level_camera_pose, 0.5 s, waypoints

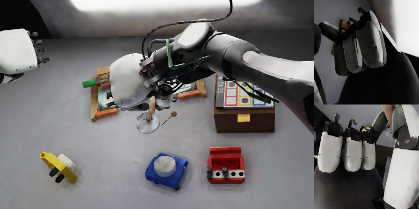R -152 619 484, -1 97 -26, 100 -2 -9, 12, tips 40 92 66, 42 55 72, 22 76 5, 36 77 -8, 48 76 -26. L -460 586 621, -7 100 6, 86 3 52, 0, tips 37 -79 60, 36 -51 62, 23 -70 6, 37 -68 -8, 51 -65 -21. Camera 719, -18 77 61, 98 22 0
R462655371499597474600498491012t500500500i500500500m500500500r500500500l500500500 L385647405493600506586503552000t500500500i500500500m500500500r500500500l500500500

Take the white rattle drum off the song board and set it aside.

R441665367506597475598499520000
